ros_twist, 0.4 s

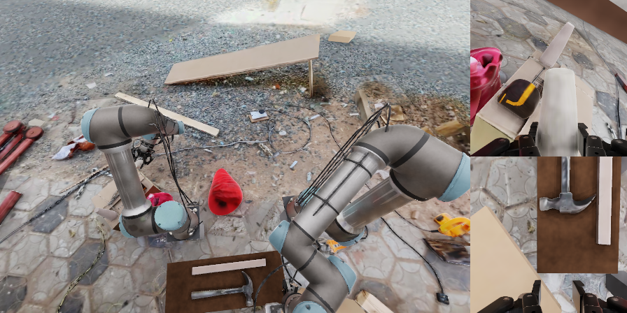R -331 -115 608, 0 -3 -100, 100 1 0, 40. L 398 613 341, -58 58 -57, 39 81 43, 46. Camera -194 35 1471, 46 -3 -89, -10 -99 -2

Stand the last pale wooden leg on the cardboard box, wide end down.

right_twist: {linear: {x: 0.000, y: 0.000, z: 0.000}, angular: {x: 0.00, y: 0.00, z: 0.00}}
right_gripper: {position: 0.039}
left_twist: {linear: {x: -0.091, y: 0.247, z: 0.002}, angular: {x: -0.41, y: 0.70, z: 0.01}}
left_gripper: {position: 0.006}
